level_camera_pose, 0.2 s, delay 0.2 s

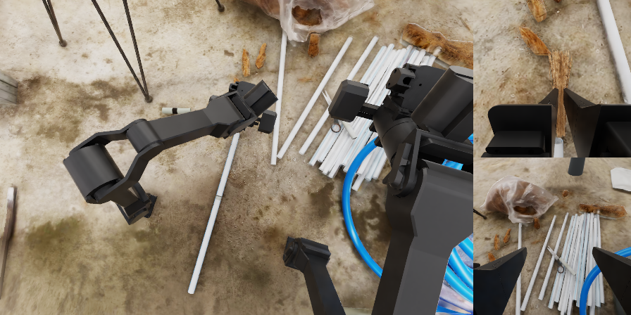R 264 410 186, 22 63 74, 96 0 -28, 86. L 17 674 253, 13 89 44, 96 0 -28, 5. Camera 707, -1 99 17, 100 1 0
R566602296522563574596500472086 L504669313513589544596500472005

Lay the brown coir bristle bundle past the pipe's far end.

L504673312513589544596500472000
